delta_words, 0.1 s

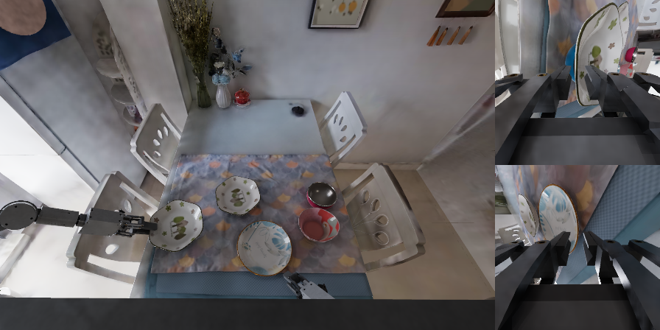R 129 760 163, -34 74 58, 38 67 -64, 20. L -361 742 330, 67 72 19, 70 -70 17, 21. Base. Camera 850, -1 76 65, 100 1 0

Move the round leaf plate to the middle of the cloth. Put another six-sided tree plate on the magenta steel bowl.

R right 0 tipaway 0 open 1 L left 1 up 1 tipaway 0 open 1 B500500500
